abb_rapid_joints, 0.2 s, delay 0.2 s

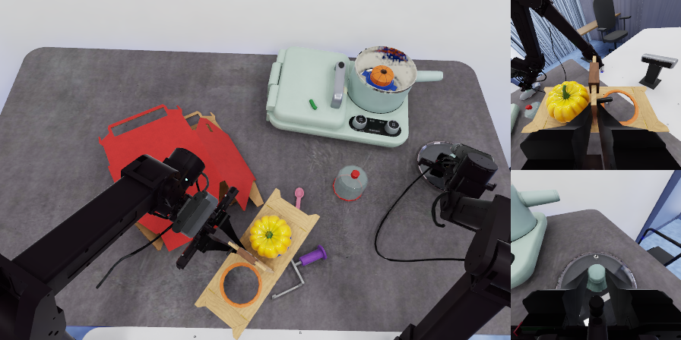R joints -26 113 55 30 0 0, 460 -535 45, 78 -39 -50, -45 -89 0, 30. L joints -30 100 77 -64 64 105, 200 4 174, -44 -78 -44, -76 59 -28, 5. Camera 0 2 850, 48 -4 -88, -2 -100 3
T_ROB_R: MoveAbsJ [-26.4,113.1,55.1,30.2,-0.1,0.1], vmax, fine, tool0;
T_ROB_R: g_MoveTo 30.2;
T_ROB_L: MoveAbsJ [-30.2,99.7,77.3,-64.0,64.2,104.8], vmax, fine, tool0;
T_ROB_L: g_MoveTo 5.1;

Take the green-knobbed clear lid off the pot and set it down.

T_ROB_R: MoveAbsJ [-26.5,114.3,54.3,34.0,-0.6,-0.3], vmax, fine, tool0;
T_ROB_R: g_MoveTo 15.5;
T_ROB_L: MoveAbsJ [-30.2,99.2,77.3,-64.6,66.0,104.8], vmax, fine, tool0;
T_ROB_L: g_MoveTo 0.0;
